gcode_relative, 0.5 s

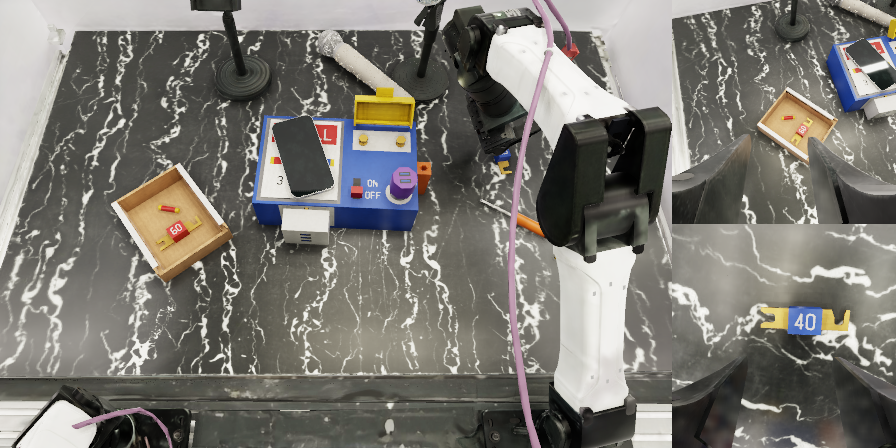R 478 -276 64, 14 -58 -80, -98 -17 -5, 64. L 213 361 381, 91 -28 -31, -29 -96 4, 42. Camera -2 1 717, 42 0 -91, 0 -100 0

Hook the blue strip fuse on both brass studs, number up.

T1 G91 G1 X0.5 Y0.2 Z0.6 A-0.2 B0.2 C0.0 S64.4
T2 G91 G1 X0.0 Y0.0 Z0.0 A0.0 B0.0 C0.0 S42.5
